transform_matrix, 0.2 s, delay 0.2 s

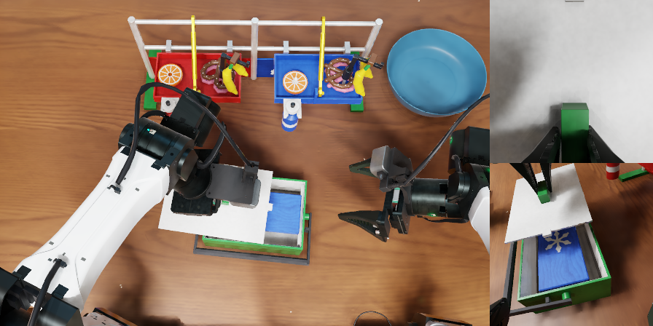R 242 -136 156, 18 88 -44, 94 -28 -19, 87. L 241 87 130, 0 -30 -95, -99 13 -4, 16. Camera 28 32 901, 33 1 -94, 1 -100 -1
right matrix: 0.290 0.940 0.178 0.242 0.380 -0.283 0.880 -0.136 0.878 -0.188 -0.440 0.156; gripper: 0.087
left matrix: -0.137 -0.991 -0.003 0.241 -0.945 0.132 -0.299 0.087 0.296 -0.038 -0.954 0.130; gripper: 0.016

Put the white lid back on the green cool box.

right matrix: 0.289 0.941 0.178 0.242 0.378 -0.283 0.882 -0.136 0.879 -0.188 -0.437 0.156
left matrix: -0.115 -0.993 0.030 0.241 -0.930 0.097 -0.356 0.039 0.350 -0.069 -0.934 0.141; gripper: 0.009
